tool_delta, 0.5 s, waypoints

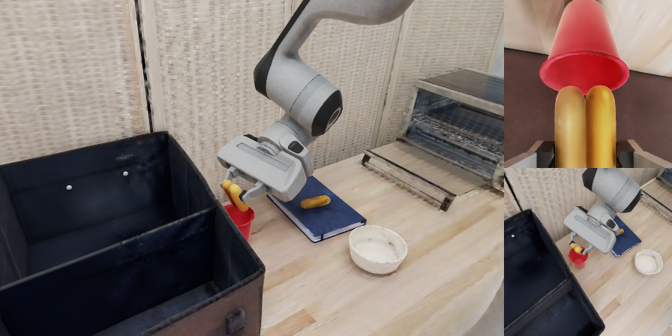R -24 415 631, -66 42 -62, 68 -1 -73, 42. Camera 556, 1 50 87, 100 -2 0

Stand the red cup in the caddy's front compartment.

R528500513500500500497
